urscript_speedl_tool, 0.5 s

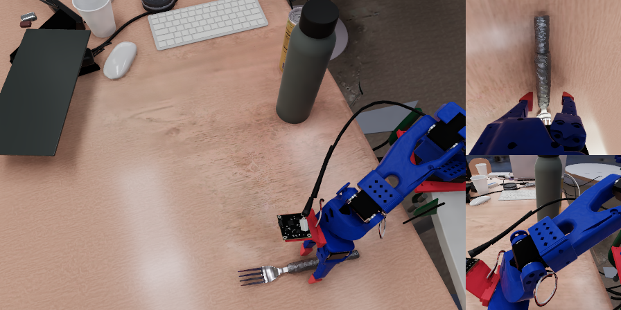R 128 577 100, -30 92 -24, 19 -19 -96, 35. Camera 605, 0 89 45, 100 0 0

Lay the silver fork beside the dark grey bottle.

speedl(in_tool([0.005, 0.001, 0.021, -0.01, -0.01, -0.01]), a=5)
rq_move(255)
